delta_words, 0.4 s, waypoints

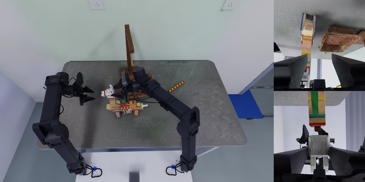R -132 665 438, -96 26 -12, 11 -3 -99, 41. L -259 725 453, 70 68 20, -30 2 95, 46. Camera 955, 1 83 56, 100 -1 0

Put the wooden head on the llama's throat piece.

R down 10 away 1 tipaway 1 cw 1 close 41 L left 1 down 1 near 1 tipaway 0 open 1
